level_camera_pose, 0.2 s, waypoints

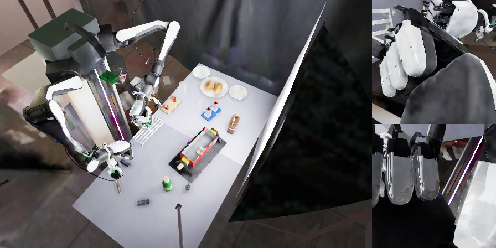R -318 1111 527, -15 98 10, -56 0 -83, 48, tips 32 106 74, 34 32 79, 22 74 4, 40 70 -7, 51 71 -24. L -205 1055 708, 0 100 -7, -58 -6 -81, 15, tips 36 -90 80, 36 -47 81, 20 -70 21, 33 -71 6, 48 -69 -7. Camera 1161, 0 83 56, 100 0 0
R421778382485598510444500417048t500500500i500500500m500500500r500500500l500500500 L449764427500600493442494419015t500500500i500500500m500500500r500500500l500500500

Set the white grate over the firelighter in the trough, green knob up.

R421778382485598510444500417055 L456759421503599484443488418000
